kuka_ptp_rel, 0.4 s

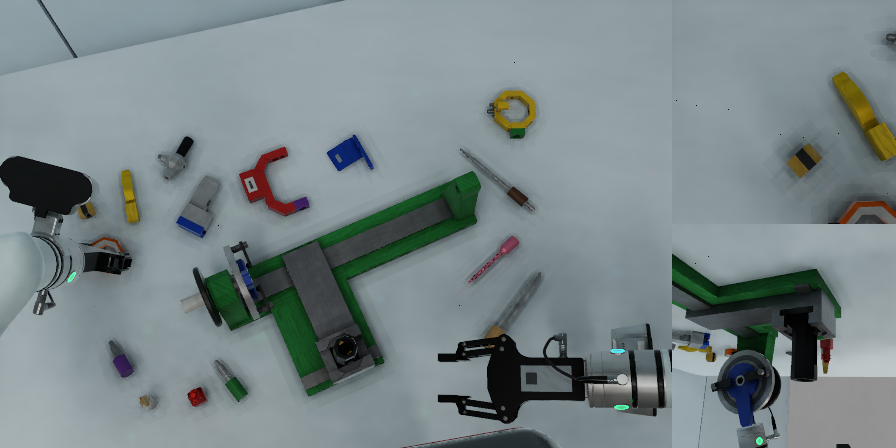R joints -17 93 -118 -76 -52 -66 -133, 160 -91 167, 29 91 -29, -96 29 -4, 35. L joints -42 -95 120 40 112 49 203, 434 271 21, 24 -13 -96, -48 -88 0, 44. Camera 112 49 1063, 26 -7 -96, -26 -97 0

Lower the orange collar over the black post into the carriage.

L: PTP_REL {A1 1.52, A2 2.38, A3 0.43, A4 5.98, A5 0.93, A6 1.89, A7 -3.19}
L: GRIP(0.0)
